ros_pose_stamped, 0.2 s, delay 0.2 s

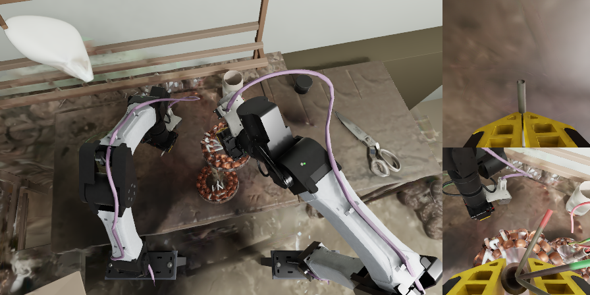R 299 -8 317, 59 48 -65, 63 -78 0, 16. L 373 204 44, -5 1 -100, -40 -91 1, 1. Camera 19 3 867, 39 0 -92, 0 -100 -1
right_pose: {position: {x: 0.2993, y: -0.0079, z: 0.3173}, orientation: {x: -0.858, y: -0.300, z: -0.392, w: 0.140}}
right_gripper: {position: 0.0163}
left_pose: {position: {x: 0.3730, y: 0.2035, z: 0.0441}, orientation: {x: 0.978, y: -0.207, z: -0.027, w: 0.001}}
left_gripper: {position: 0.0006}

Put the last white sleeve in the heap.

right_pose: {position: {x: 0.3450, y: 0.0494, z: 0.3006}, orientation: {x: -0.837, y: -0.305, z: -0.426, w: 0.159}}
right_gripper: {position: 0.0000}
left_pose: {position: {x: 0.3232, y: 0.2471, z: 0.0579}, orientation: {x: 0.997, y: -0.080, z: -0.004, w: 0.001}}
left_gripper: {position: 0.0000}
